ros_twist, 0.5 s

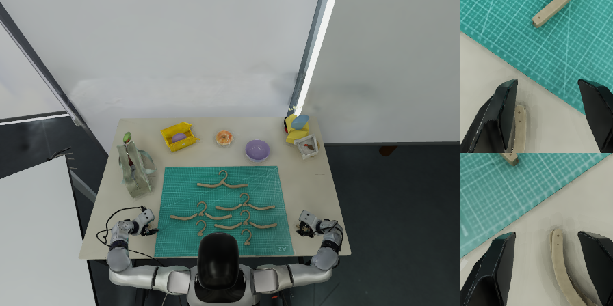R 239 -339 52, 31 51 -81, 85 -53 -1, 51. L 250 308 51, 33 -51 -79, -83 -56 2, 51. Camera -107 -23 1179, 55 -1 -84, -1 -100 0

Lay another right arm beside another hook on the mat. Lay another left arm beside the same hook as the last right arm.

right_twist: {linear: {x: -0.003, y: -0.024, z: 0.002}, angular: {x: 0.00, y: 0.00, z: 0.00}}
right_gripper: {position: 0.052}
left_twist: {linear: {x: -0.001, y: 0.051, z: -0.001}, angular: {x: 0.01, y: 0.01, z: 0.02}}
left_gripper: {position: 0.052}
